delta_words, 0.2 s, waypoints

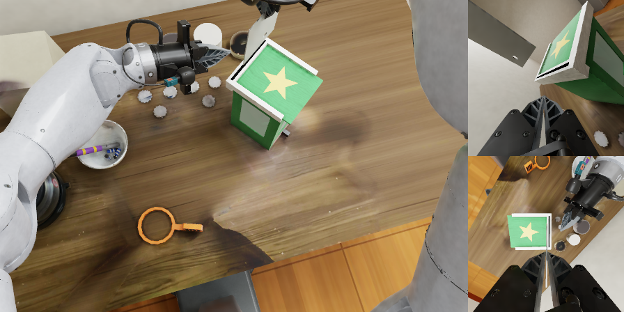R 71 509 387, -2 100 2, -80 -3 60, 2. L 7 664 412, 89 26 38, -1 83 -55, 0. Camera 870, 4 96 28, 100 -4 0

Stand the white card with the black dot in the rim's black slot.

R left 8 down 8 away 1 tipright 1 close 2 L right 0
